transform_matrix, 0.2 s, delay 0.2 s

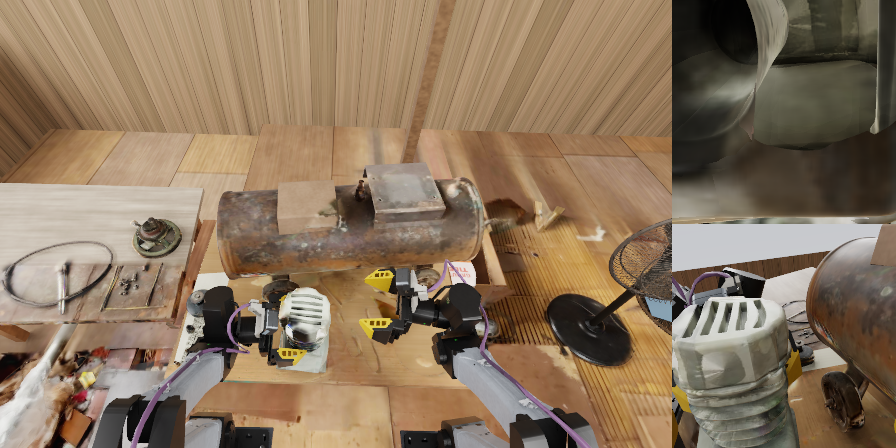R 242 -55 243, 16 99 2, 98 -16 -10, 93. L 208 86 169, 7 -100 -3, -99 -7 -8, 93. Camera -60 21 862, 63 -1 -77, 2 -100 2
right matrix: 0.094 0.982 0.164 0.242 -0.039 -0.161 0.986 -0.055 0.995 -0.099 0.023 0.243; gripper: 0.093
left matrix: -0.075 -0.995 0.069 0.208 -0.036 -0.066 -0.997 0.086 0.997 -0.078 -0.031 0.169; gripper: 0.093

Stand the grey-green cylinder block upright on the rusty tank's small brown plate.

right matrix: 0.033 0.999 -0.020 0.226 -0.023 0.021 1.000 -0.011 0.999 -0.033 0.024 0.208
left matrix: 0.038 -0.994 0.107 0.212 -0.063 -0.109 -0.992 0.086 0.997 0.031 -0.067 0.148
